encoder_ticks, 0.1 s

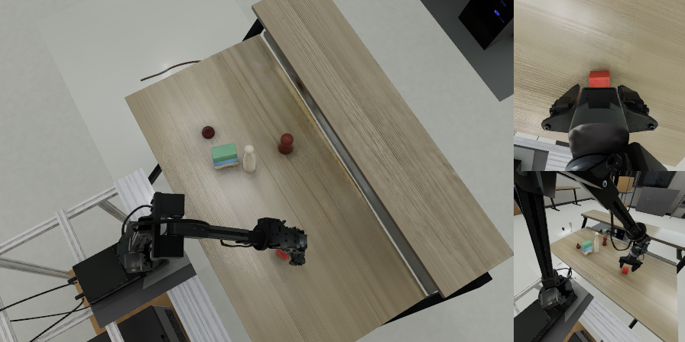R joints -28 15 21 0 54 -48, 277 -152 52, -1 0 -100, 30 -95 0, 49. Camera 150 -235 1105, 15 25 -96, 87 -49 1
1731,2219,2289,2043,2658,1505,49

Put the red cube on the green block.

1731,2235,2282,2046,2658,1507,50
